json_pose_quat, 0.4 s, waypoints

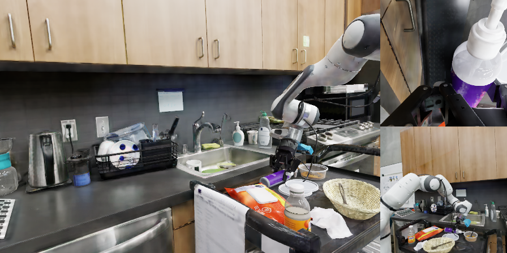R 625 -68 27, -13 48 -87, -98 -17 5, 46. Camera -117 631 382, 92 -38 -12, -39 -92 -6
{"arm": {"position": [0.625, -0.068, 0.027], "rotation": [0.146, -0.736, 0.626, 0.211], "gripper": 0.046}}

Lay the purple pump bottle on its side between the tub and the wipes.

{"arm": {"position": [0.637, -0.070, 0.023], "rotation": [0.174, -0.728, 0.632, 0.200], "gripper": 0.006}}
